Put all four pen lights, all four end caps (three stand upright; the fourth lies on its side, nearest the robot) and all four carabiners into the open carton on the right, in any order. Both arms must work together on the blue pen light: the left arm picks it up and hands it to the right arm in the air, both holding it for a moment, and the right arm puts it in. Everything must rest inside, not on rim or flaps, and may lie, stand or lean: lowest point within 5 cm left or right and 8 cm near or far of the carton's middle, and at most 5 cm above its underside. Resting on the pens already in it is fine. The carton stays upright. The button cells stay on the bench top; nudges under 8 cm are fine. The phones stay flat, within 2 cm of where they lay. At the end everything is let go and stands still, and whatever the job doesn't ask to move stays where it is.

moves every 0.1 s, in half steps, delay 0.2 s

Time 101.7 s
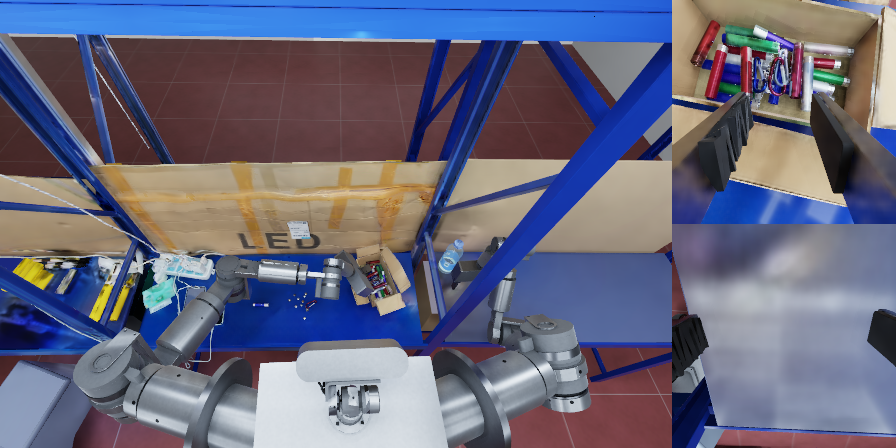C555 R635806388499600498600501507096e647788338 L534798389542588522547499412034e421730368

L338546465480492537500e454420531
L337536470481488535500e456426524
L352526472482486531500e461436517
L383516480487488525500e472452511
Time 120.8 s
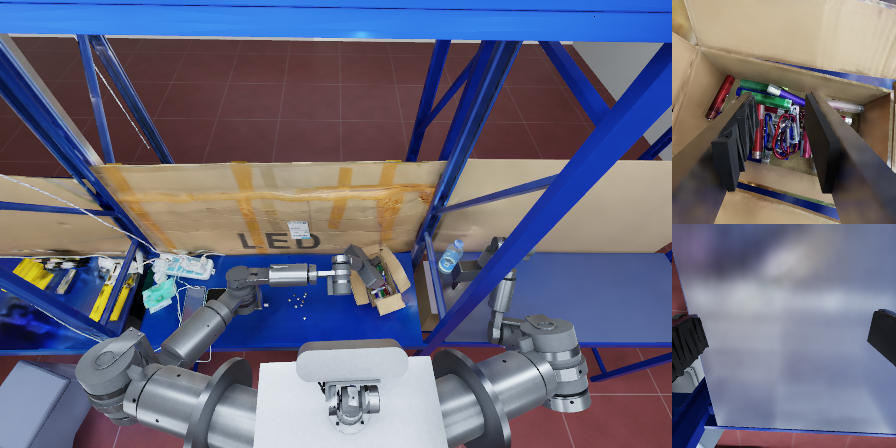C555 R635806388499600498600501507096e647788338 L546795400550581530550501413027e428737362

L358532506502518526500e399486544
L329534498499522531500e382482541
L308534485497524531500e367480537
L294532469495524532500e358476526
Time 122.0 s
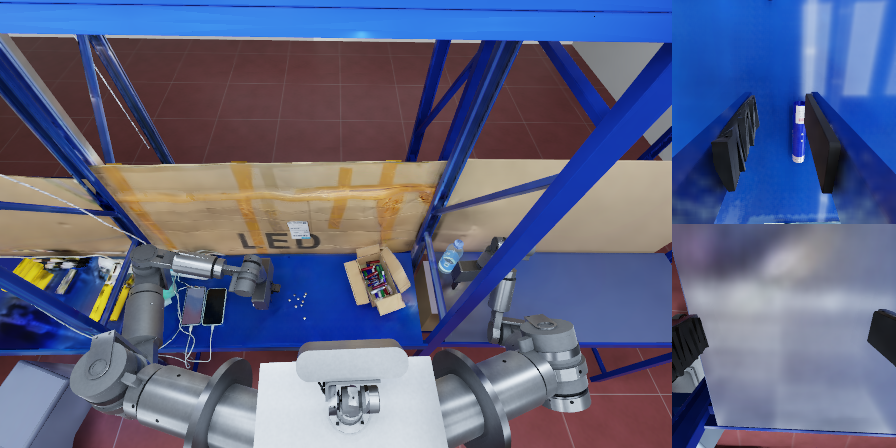C555 R635806388499600498600501507096e647788338 L439809375502600501497501400027e358725372

hold
hold
hold
hold
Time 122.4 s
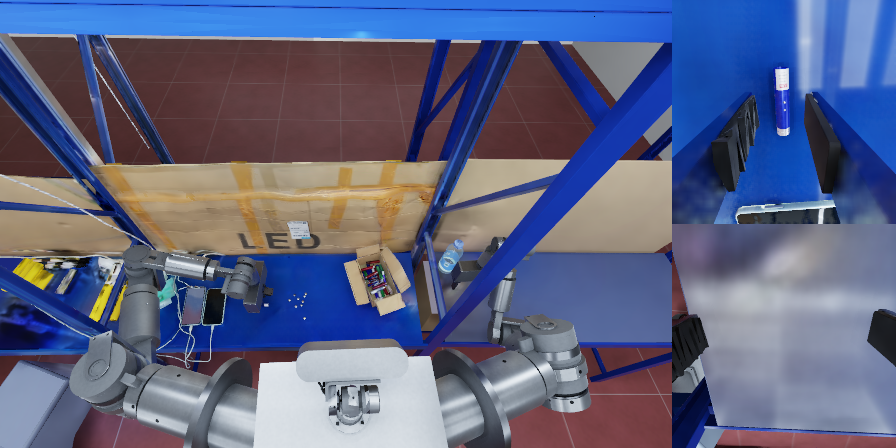C555 R635806388499600498600501507096e647788337 L434809373500600500496500400027e354725371

R500490498505498505460 L502512500
R500478498510494508460 L504522501500498500500
R500476498512494508470 L502524500
R499478496512494508480 L500524498e497536488
R499478496512494509494e526500490 L500524498e497540486
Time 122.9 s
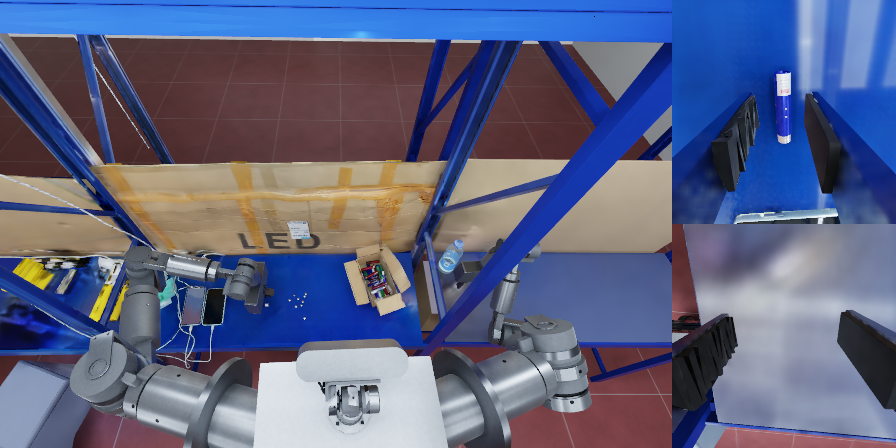C555 R634803388495600503599505510053e648788337 L434812373500600500497500400027e355727370

R499476496512494509500e531498491 L501526496
R503476495512494508500 L500524498
R502476498512494508500 L500524500
R502478498510494508500 L500518500e499528488
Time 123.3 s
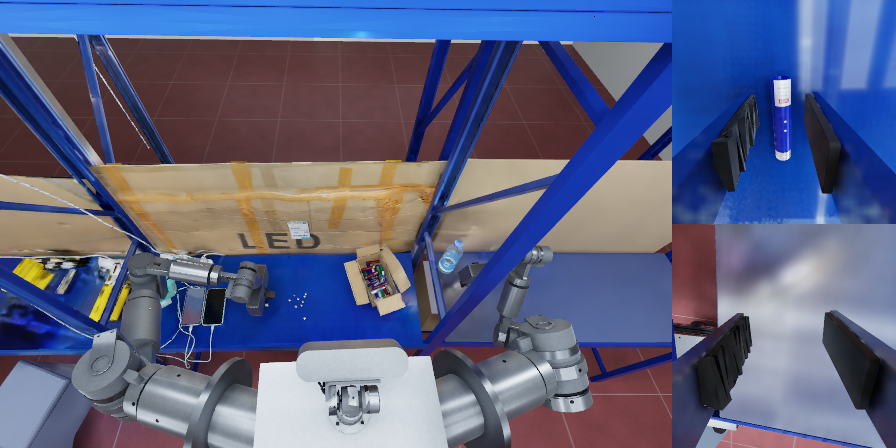C555 R634797387487598513598510516042e652788335 L434817373500600500497500400027e355733368

R501478496510494508500e530496489 L500514498e497530488
R499476496512494509500e538496485 L502510498
R503476497512494508500 L500506500
R502488498507498505500 L500504500500500500483
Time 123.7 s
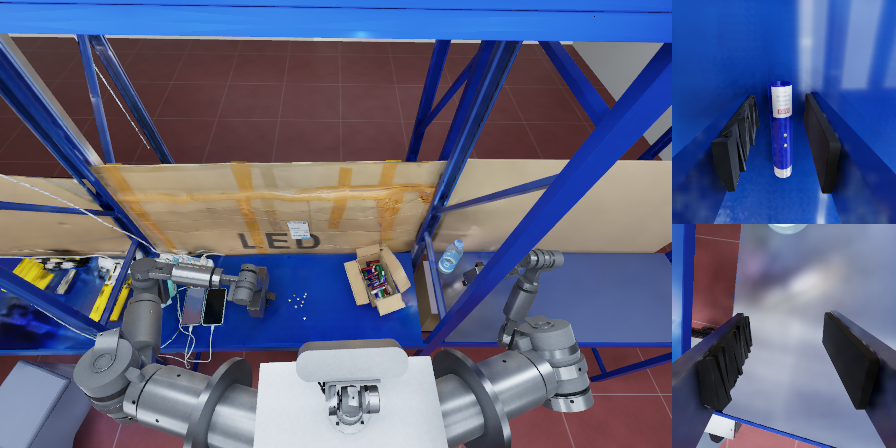C555 R634792387480596521596515522042e656788333 L434821373500600500497500400027e355737367

L500502498500500500483e497510495
L500500498500500500495e497510495
hold
hold
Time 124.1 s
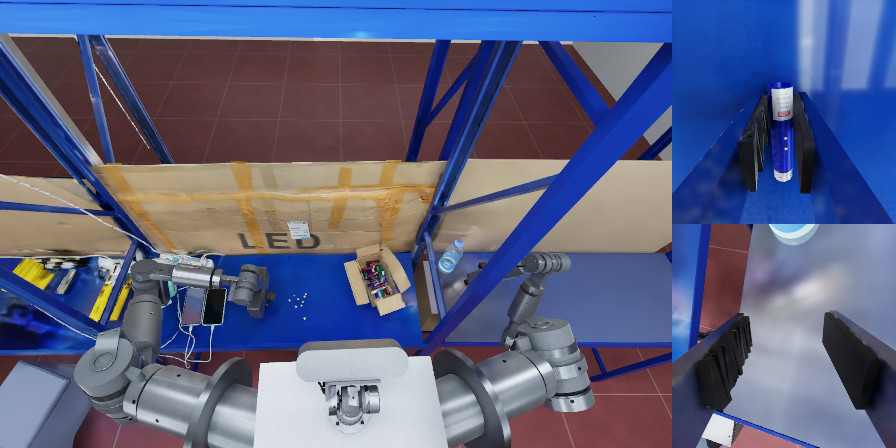C555 R634790386477594525595517524042e657788331 L434821373500600500497500400014e355738366

hold
R500490498505496503500 L500488500498500500507
R500478498510494508500 L500478500
R500476498512494509500e562488476 L500474502
R499476496512494508500e611474458 L500474502e497506497
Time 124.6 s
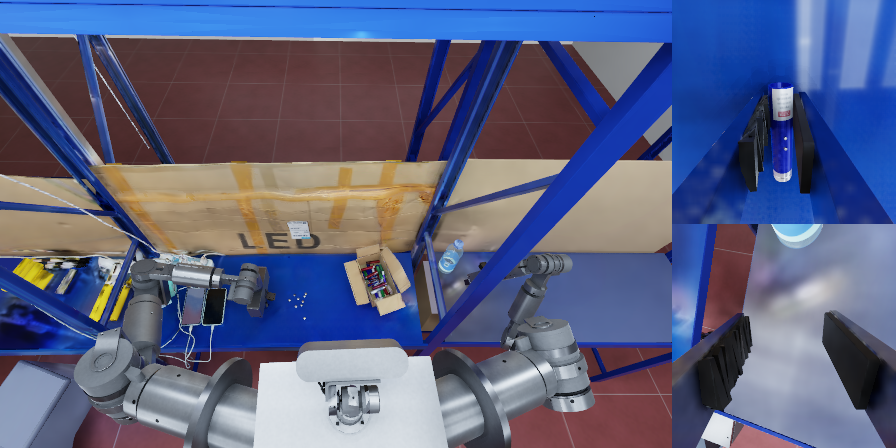C555 R634788386474593527595518527042e660787330 L434820373500600499497499400014e355738366

R506480492510494506500 L507476503502512498500e503510497
R506482492510494506500 L514480499500526498500
R505480493510494506500e653414432 L514480499500530500500
R508480492510494506500 L513480501500530500500
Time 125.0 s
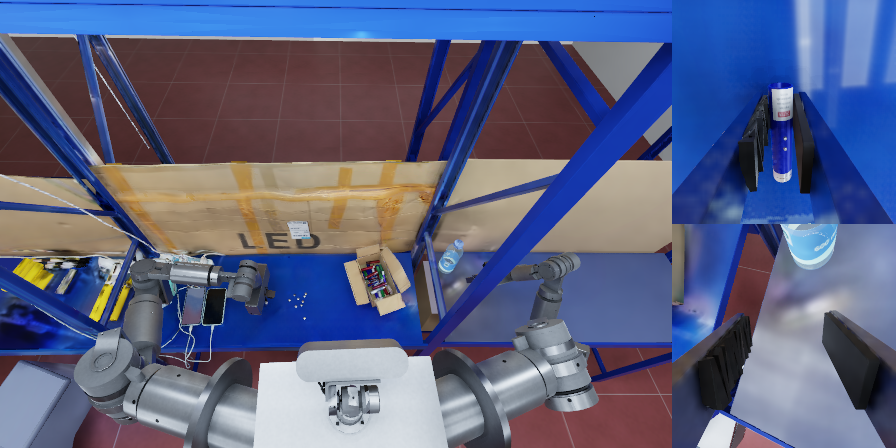C555 R633782386466587534591523533042e680781322 L435814373500600500490500401014e355737367

R502484491501498506500 L513480501500528500500
R490484494495500507500e530468503 L515478503502528500500e515506503
R485480499495500507500e522474514 L515478503500530500500e516510500
R489482498494500508500 L516482498500528500500
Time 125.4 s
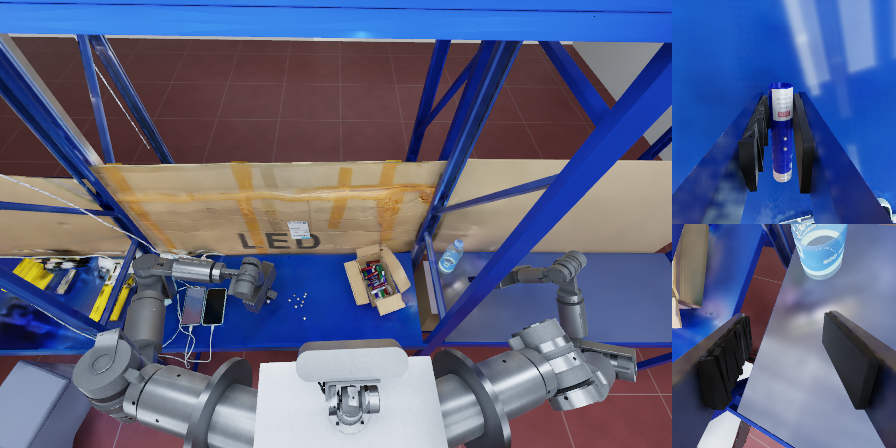C555 R632777385459584536589528537042e700769313 L438810373500600500467500406014e358734369

R484478502494500510500 L515480501500528500500
R484480500494500508500 L513480501500530500500
R486478501496500509500 L513478503500528500500
R486478501496500509500 L515478501500528500500e515502503
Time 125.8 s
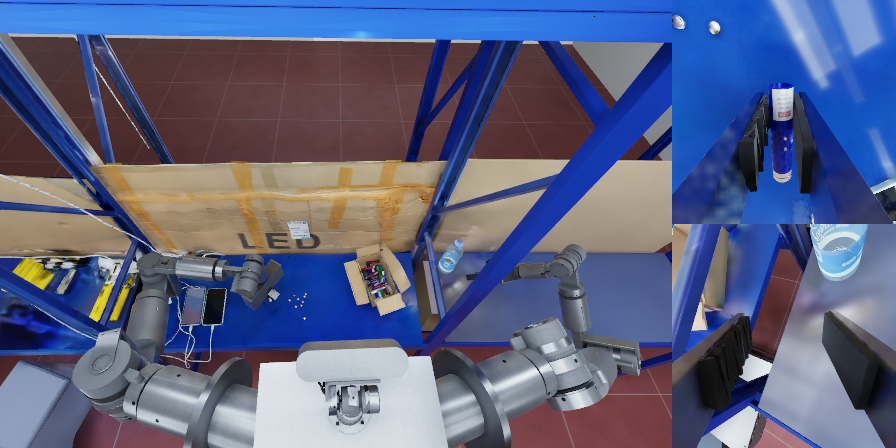C555 R629773384454583532587535535042e702766317 L441805373500600500446500416014e361734370

R485480499494500510500 L515480501502530500500e515508501
R485480499494500510500 L514482499500530500500
R484480500494500510500 L513480501500528500500
R484478502496500509500 L515478501500528500500
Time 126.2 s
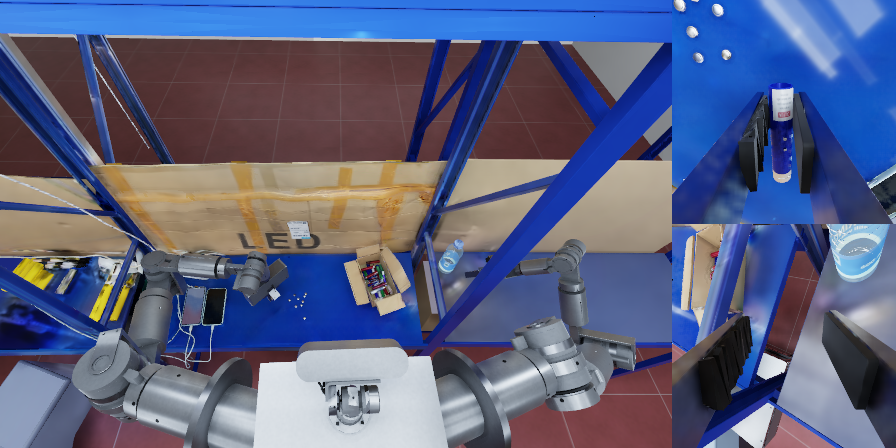C555 R625769384448580529584543534042e701765321 L444801373500600500428500431014e365733371

R484478502496500509500 L515478501500528500500
R484480500494500510500 L513480503500528500500e515502503
R485480499494500510500 L513480503500530500500e516506500
R485480499494500510500 L516480498500530498500
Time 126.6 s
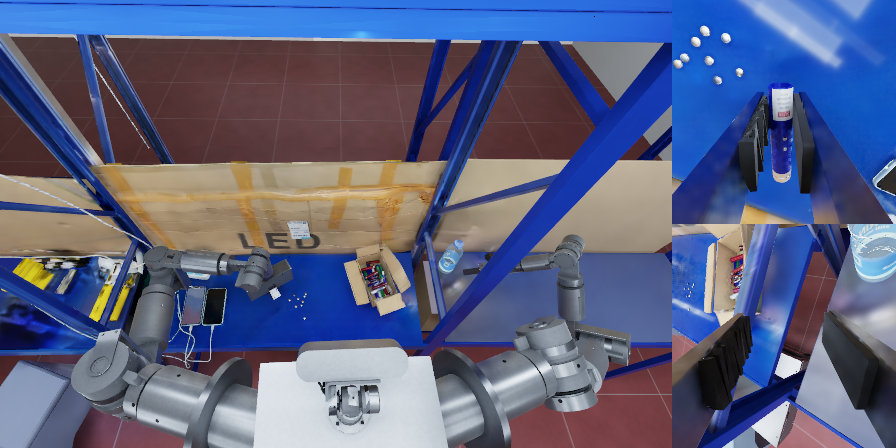C555 R622764384442577525580550532042e699766325 L447796374500600500414500449014e368729373

R484480500494500510500 L515478501500528500500
R484478500496498509500 L513480501500528500500
R492488500 L508488500500516500500
L502496502
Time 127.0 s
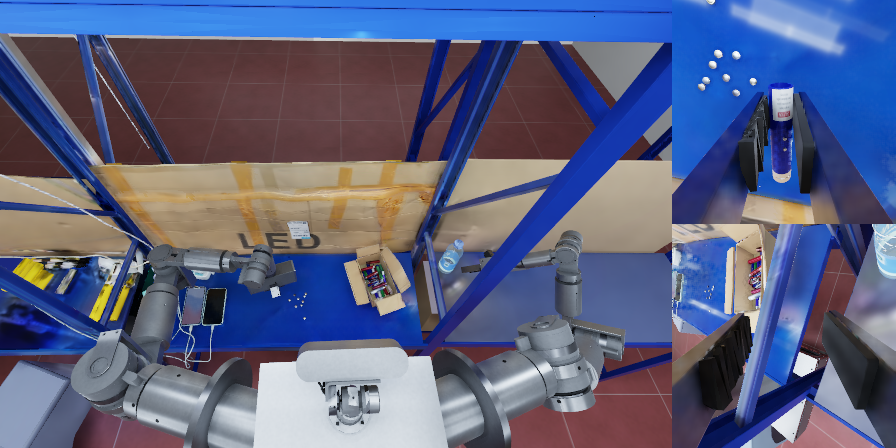C555 R618759384436574521576557530042e697766329 L450792374500600500404500471014e371728374

Le502510498
Le500510498
hold
hold
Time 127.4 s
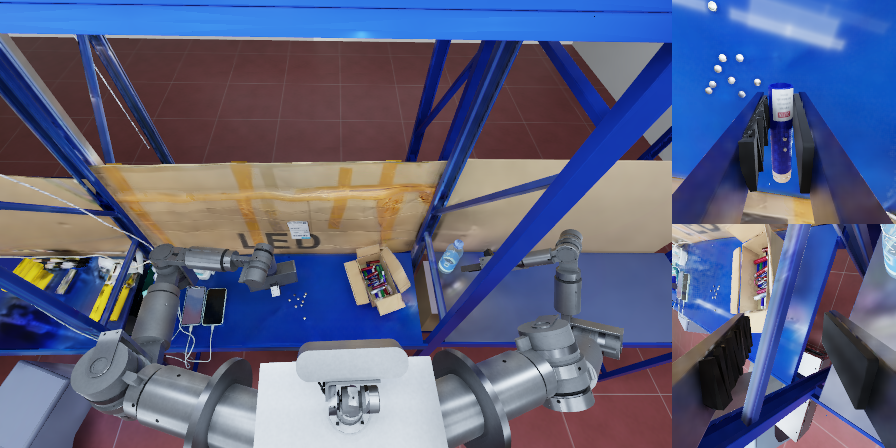C555 R618759384435573521575559530042e696766330 L450791374500600500403500475014e372728374

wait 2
L525502500501502494500e508510498
L593502501503506477500e532526497
L670494498504512456500e561546490
L726476491507516441500e584564481
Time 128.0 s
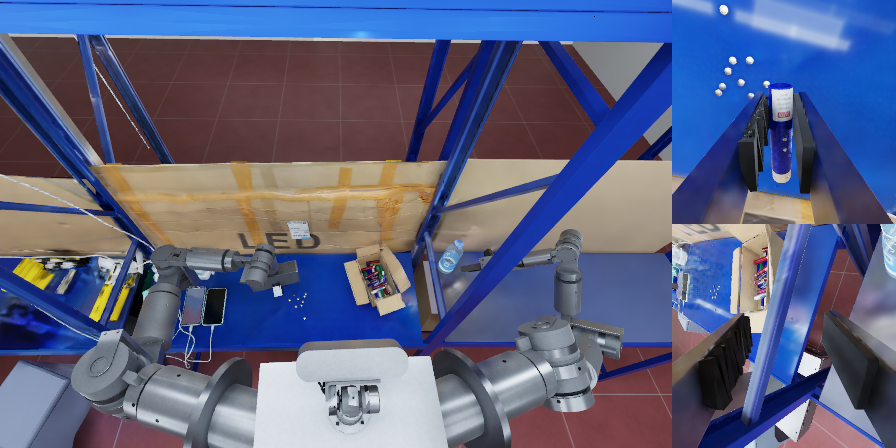C555 R618759384435573521575559530042e696766330 L457791374505600501403505476014e375731374

L752452481509518432500e600576469
L750430473509516430500e605578457
L725414471508512435500e601574448
L681412473507508443500e588564445
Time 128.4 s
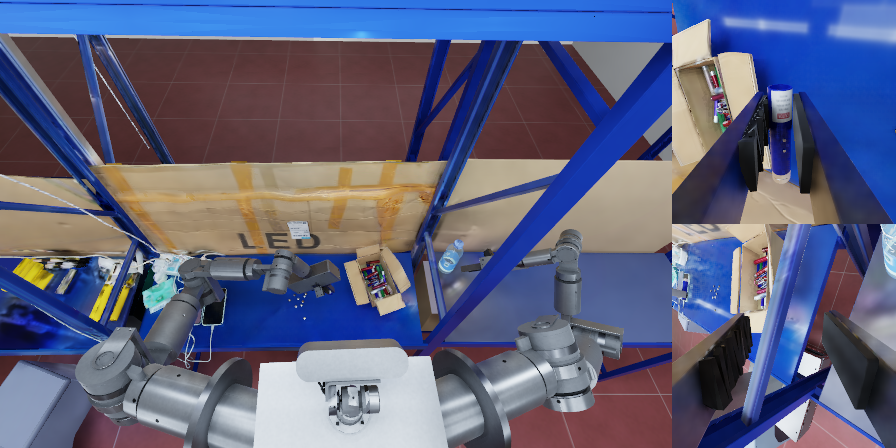C555 R618759384435573521575559530042e696766330 L508782373551586504415551489014e392744369

L628426479504504456500e565548452
L571456486502502475500e540528468
L523486495500502492500e514510489
L504500499
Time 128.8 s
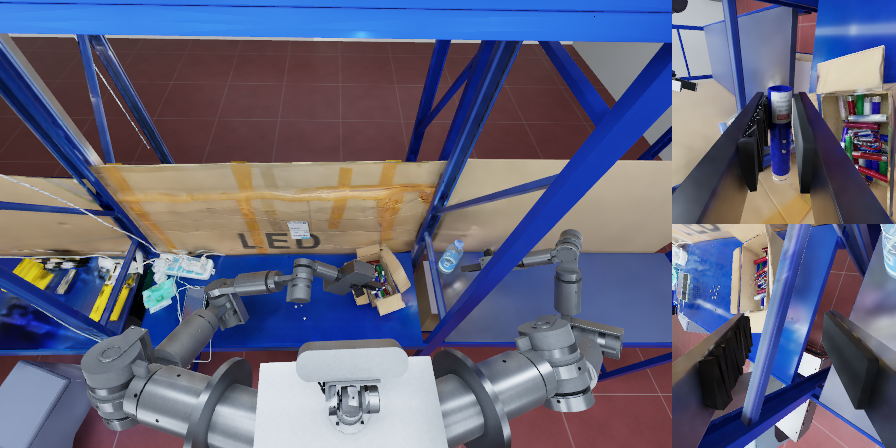C555 R618759384435573521575559530042e696766330 L543765368580559504441581497014e409756359

hold
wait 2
R490500502498502500500e497500507
R464504504493502506500e487506513
R430506506491500512500e474514522
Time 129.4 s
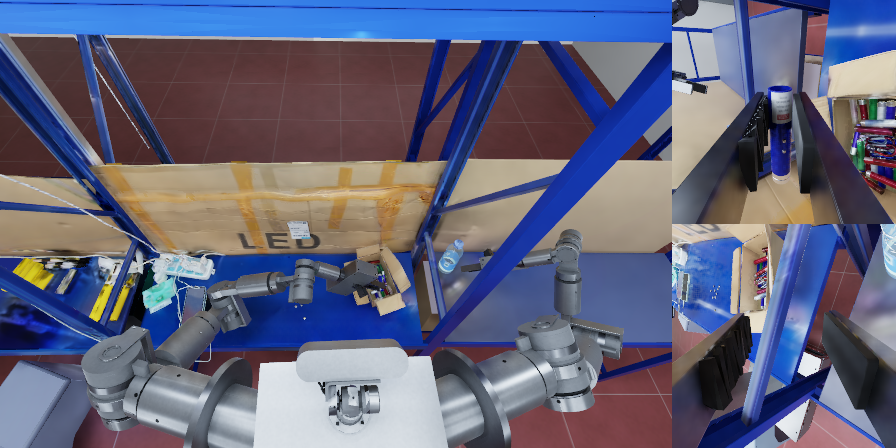C555 R617759384435573521575559529042e695767330 L545764368582558504443582497014e411757358

R399506505488500517500e464518531
R375506502484500520500e456518539
R362504497480498521500e449516547
R356500488478498519500e446512551
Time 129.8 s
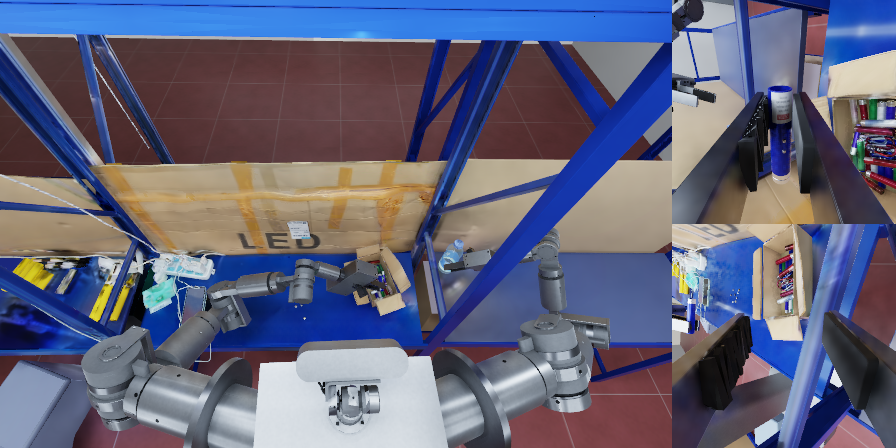C555 R599760385427567515569569523042e689769336 L545764368582558504443582497014e411757358

R358500479479498517500e447506553
R367500473481496515500e448500551
R383500472480496511500e452496550
R405500472483496506500e461492544
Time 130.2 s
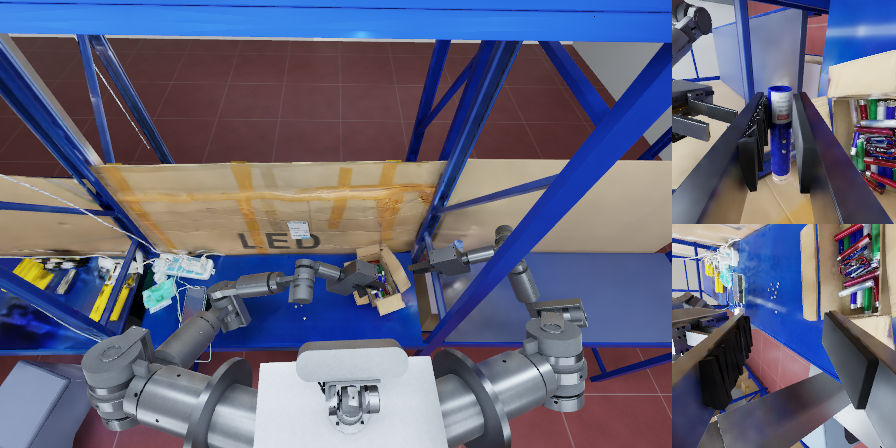C555 R568760382418557504557581511042e678771346 L545764368582558504443582497014e411757358

R431502477488496503500e471492533
R462502486494498501500e484496518
R487500495e495498505
hold
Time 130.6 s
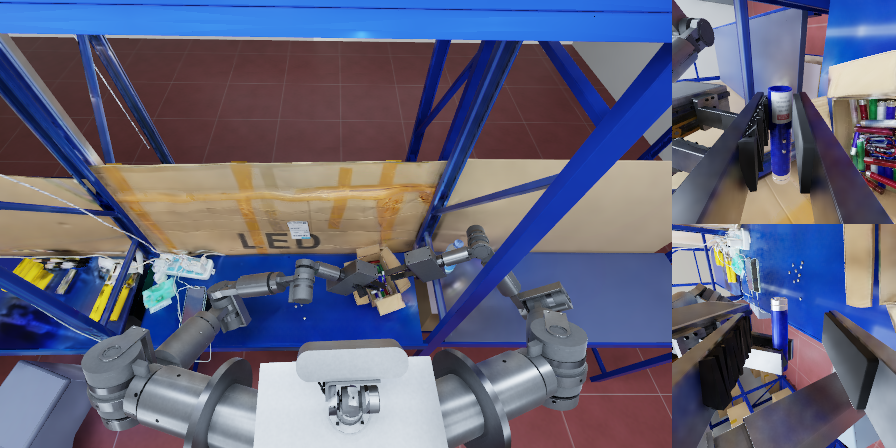C555 R549760377415553496553585503042e671770355 L545764368582558504443582497014e411757358

hold
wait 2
R485508499e487508499
R458522497e460522497
R455522494e456526496
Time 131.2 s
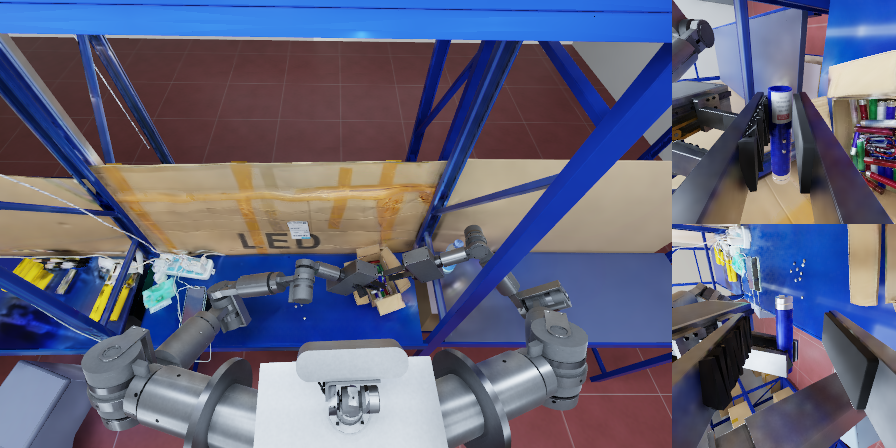C555 R548760376415553496553585503042e669770355 L545764368582558504443582497014e411757358

R478510495e481512496
R495502497
hold
hold
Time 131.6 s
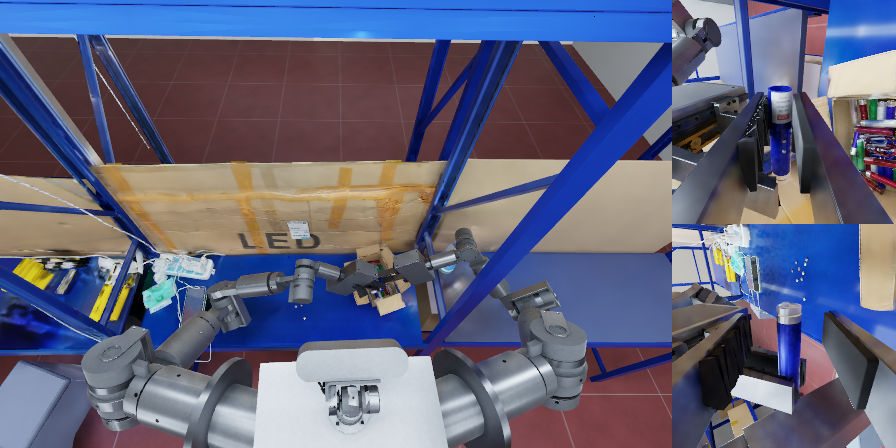C555 R541764376415553496553585503042e663773355 L545764368582558504443582497014e411757358

hold
R500500502498500500469
R500500500500500500469
R500500500500500500491
hold
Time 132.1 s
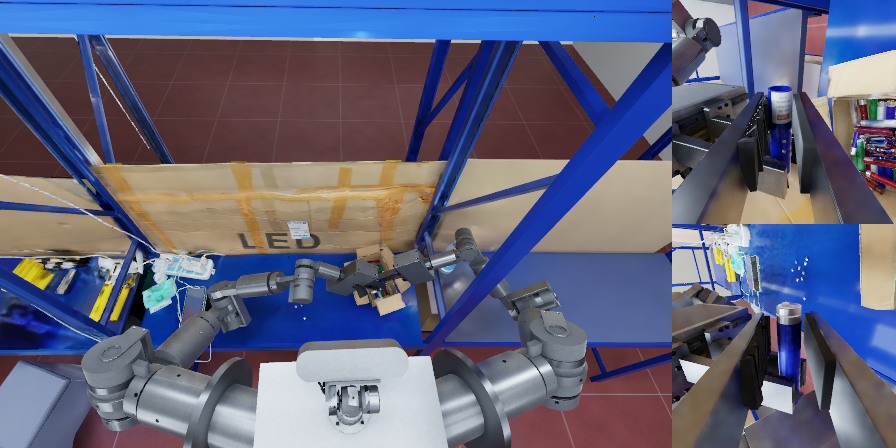C555 R541764376415553496553585503017e663773355 L545764368582558504443582497014e411757358

hold
hold
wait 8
L500500500500500500517
L500500500500500500517
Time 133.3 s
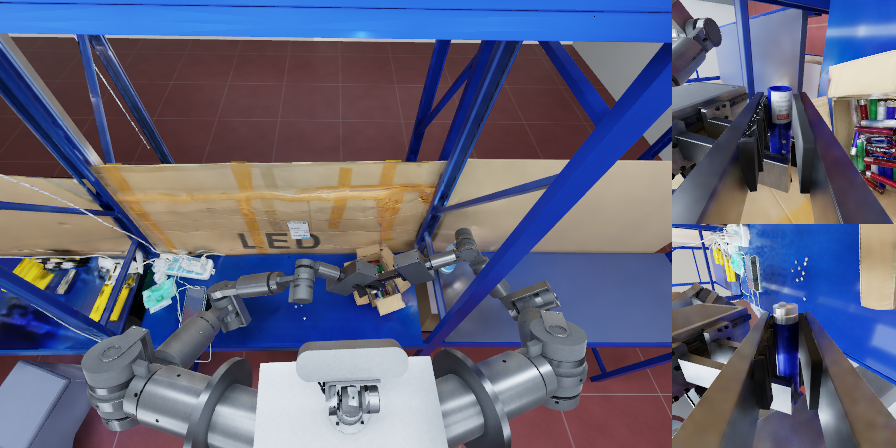C555 R541764376415553496553585502013e663773355 L545764368582557504443582497014e411757358

hold
hold
hold
hold
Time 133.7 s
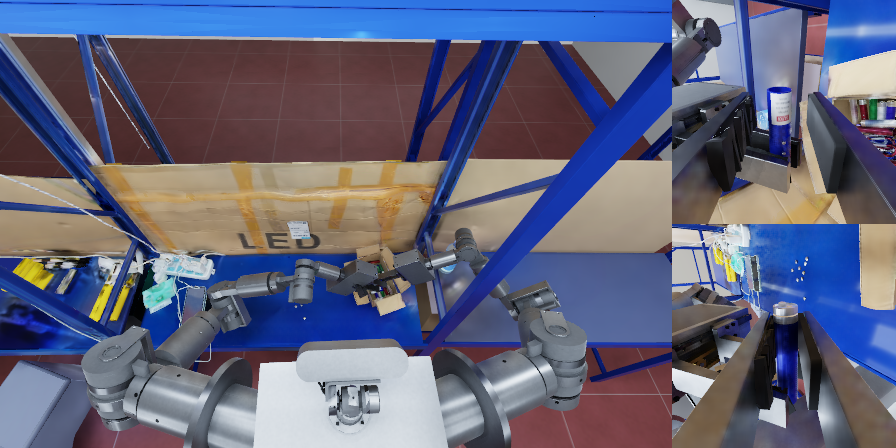C555 R541764376415553496553585502012e663773355 L545764368582558504443582497030e411757358

L492492500
L481486498
L479484499
L480486501
L480484501
L480484501
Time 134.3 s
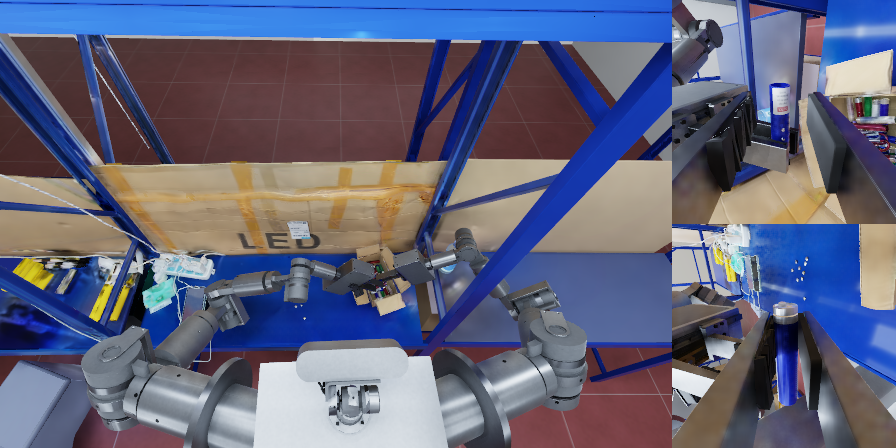C555 R541764376415553496553585502012e663773355 L541761367582558503442582497030e408757359

L480484501
L480484501
L480484501
L480484501
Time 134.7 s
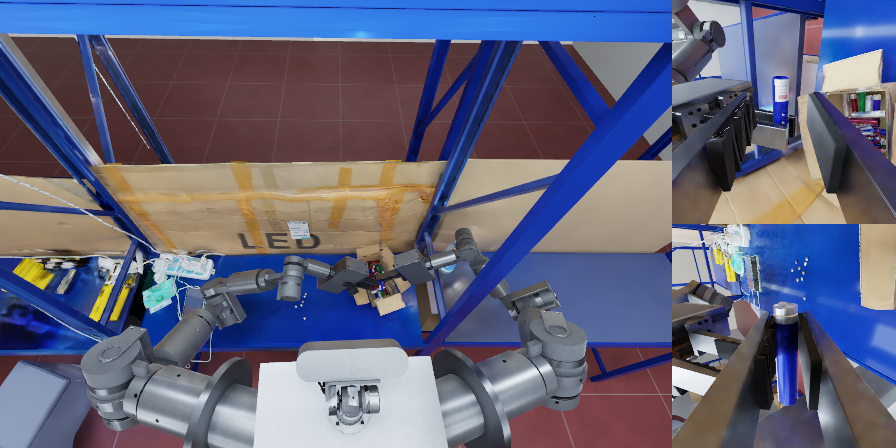C555 R541764376415553496553585502012e663773355 L536758367582558503442582497030e405756360

L490492500
hold
hold
hold
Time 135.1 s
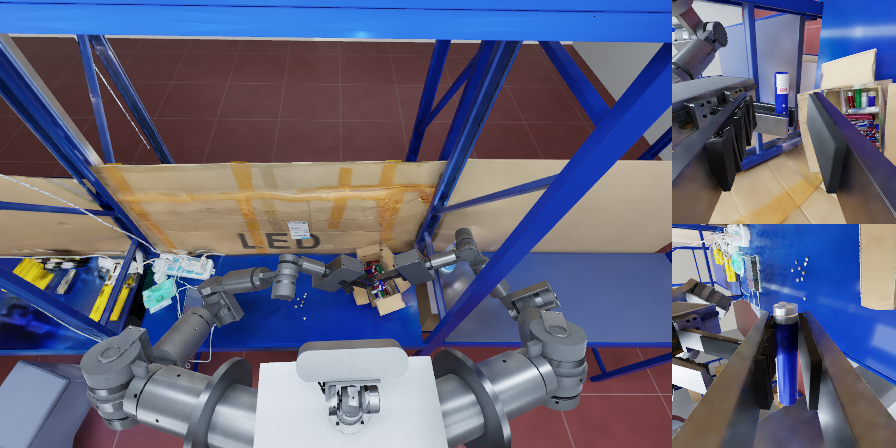C555 R541764376415553496553585502012e663774355 L533756367582558504442582497030e403755361

R498506502504500499500e500502498
R496522511515496494500e492502500
R496542519527492485500e482504504
R497558530538488479500e475506506
R496566538546482475500e471506507
R497570542549480472500e469506507
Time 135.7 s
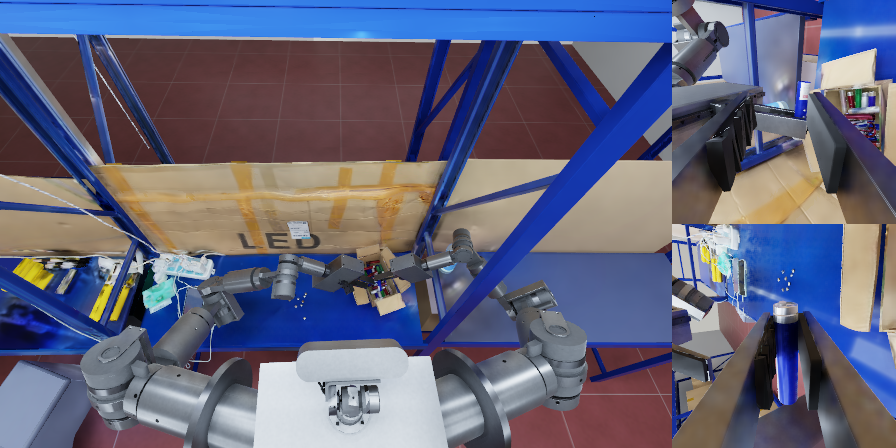C555 R541771379420560501559578519012e660774355 L533756367582558504443582497030e403755361

R502568545548478468500e466508506
R506564546548478466500e463506507
R508554545544478467500e466506506
R511546540538478467500e468504505
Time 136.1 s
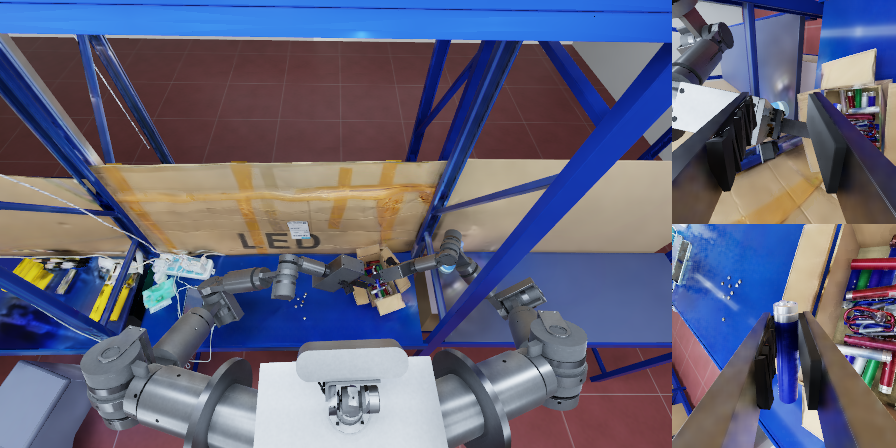C555 R542787390435574516569548555012e653776357 L533756367582558504443582497030e403755361

R510534533531482472500e472504504
R508522525522486481500e480504503
R503512514513492487500e488502501
R501504504505498495500e494500501
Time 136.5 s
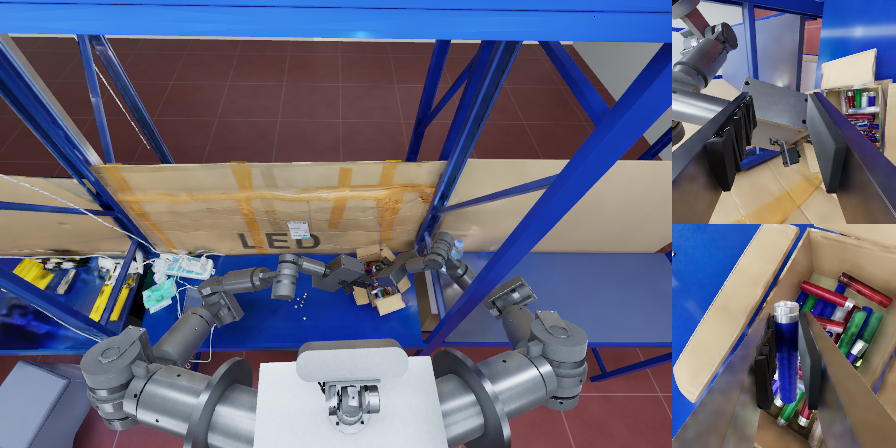C555 R544796398450582529566515574012e647777358 L533756367582558504443582497030e403755361

hold
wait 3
R500508500
R500516500
R500518500
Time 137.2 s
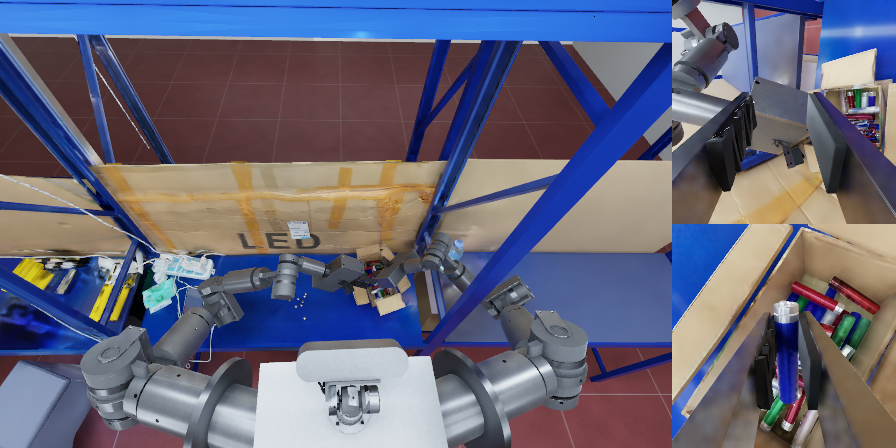C555 R544797399452582531565509576012e646777358 L533756367582558504443582497030e403755361

R500518498
R500518498
R500518500
R500518500
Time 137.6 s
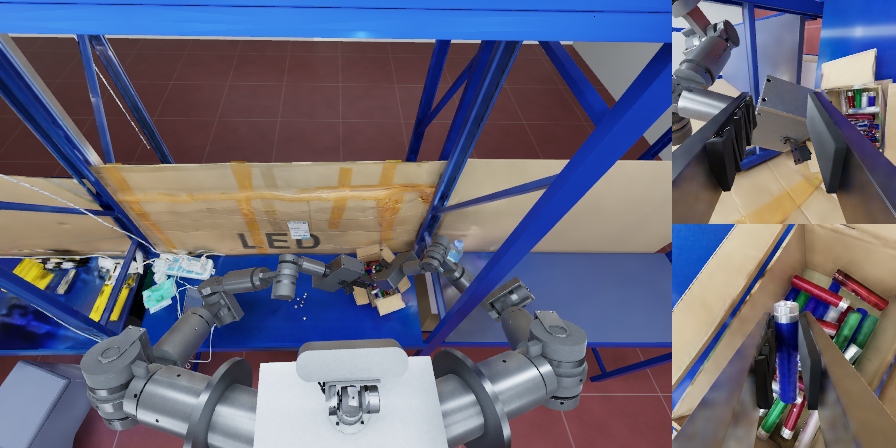C555 R544801399452582531565509576012e647778356 L533756367582558504443582497030e403755361

R500518500
R502512500
R502508498
R500504500500500500514
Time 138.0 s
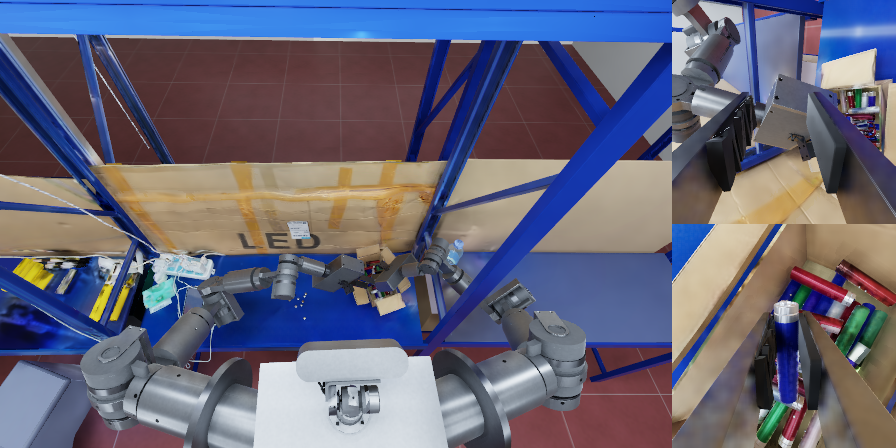C555 R544805399452582531565509576012e648779354 L533756367582558504443582497030e403755361

R500502500500500500514
hold
hold
hold
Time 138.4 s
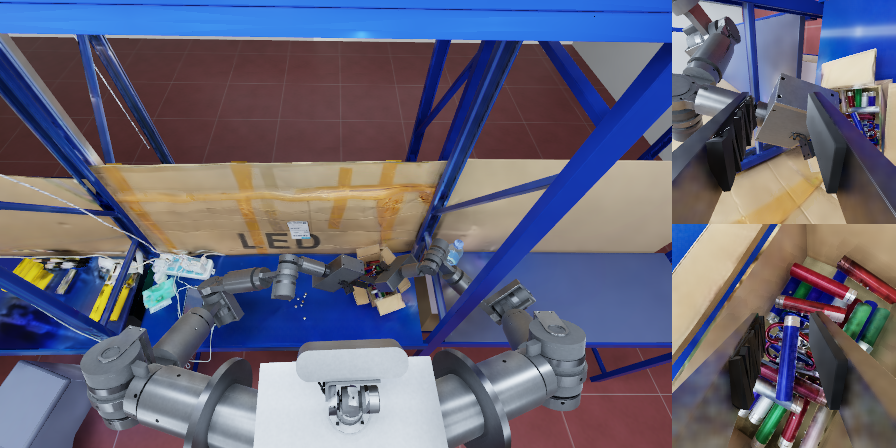C555 R544805399452582531565509576026e648780354 L533756367582558504443582497030e403755361

hold
R502490500
R505478497
R505474497
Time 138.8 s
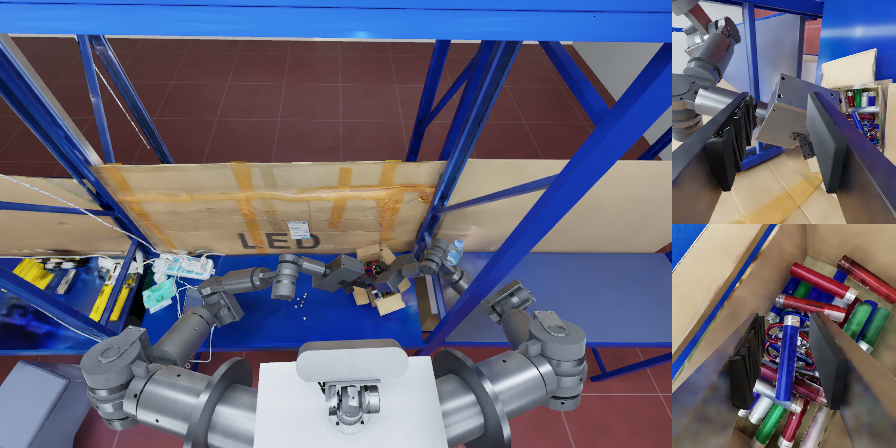C555 R544805399452582531565509576026e648779354 L533756367582558504443582497030e403755361

R504474499
R504474499
R505476497
R505476497
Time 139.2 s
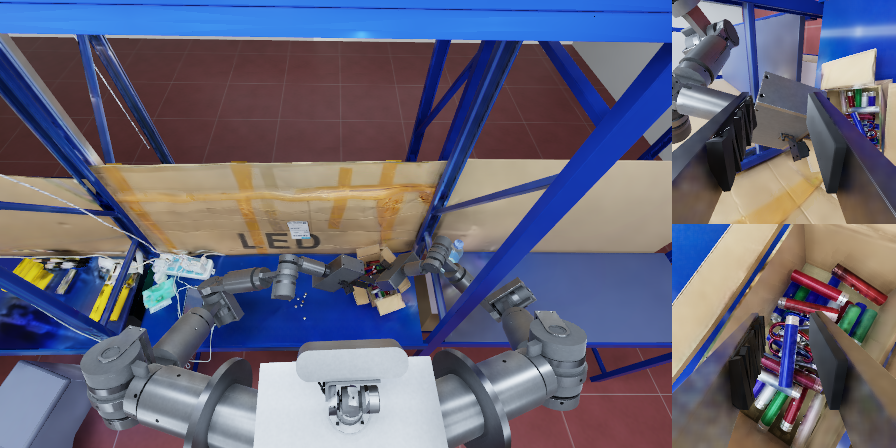C555 R545800398452582531565509576026e648778356 L533756367582558504443582497030e403755361

R506474499e490498502
R504474499e488500503
R503476495
R502486498
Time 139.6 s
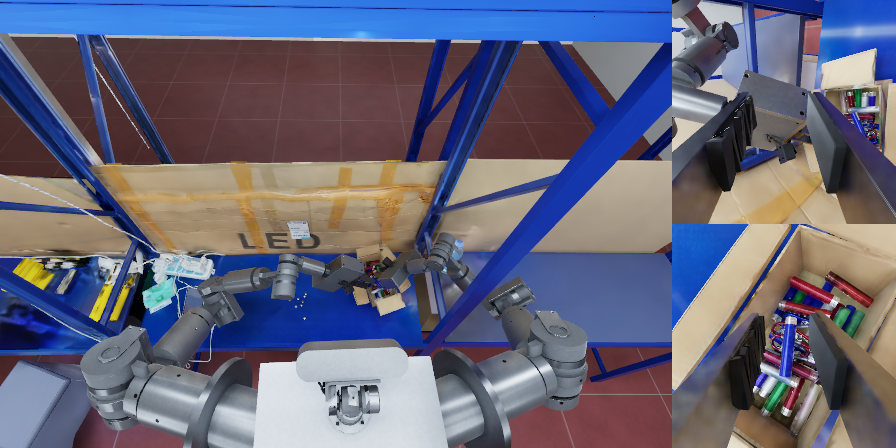C555 R547794398453583531565509576026e647777357 L533756367582558504443582497030e403755361

R500496500
hold
hold
hold
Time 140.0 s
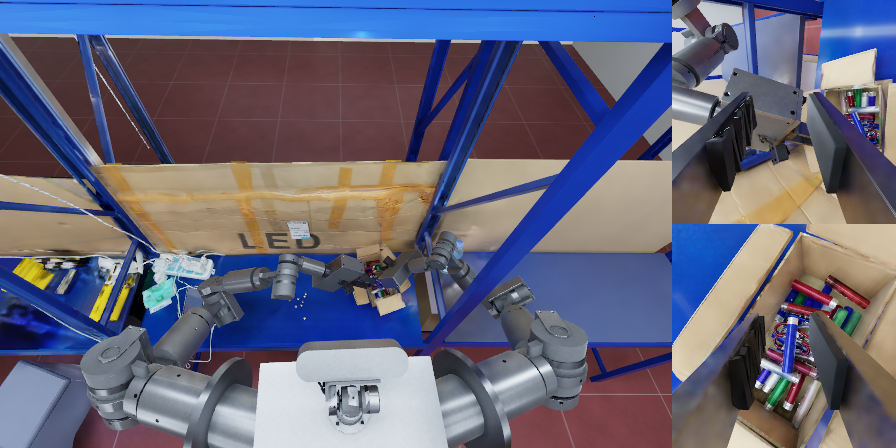C555 R547792397452582531565509576026e646777358 L533756367582558504443582497030e403755361

hold
hold
hold
hold
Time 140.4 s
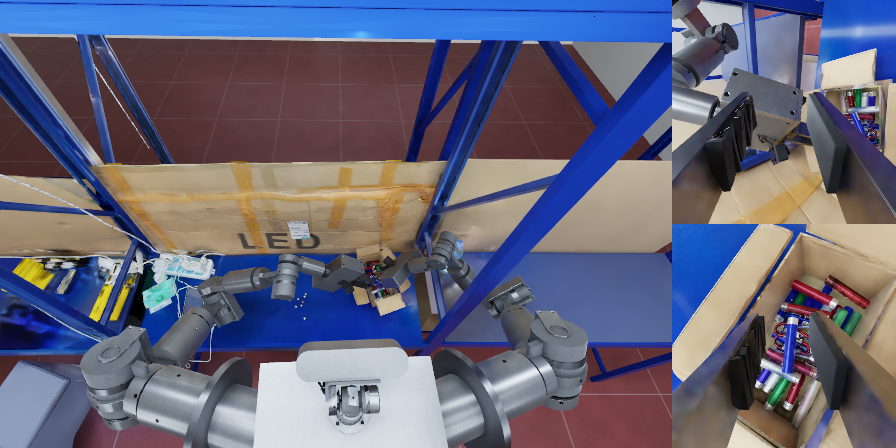C555 R547792397452582531565509576026e646777358 L533756367582558504443582497030e403755361

hold
hold
hold
hold
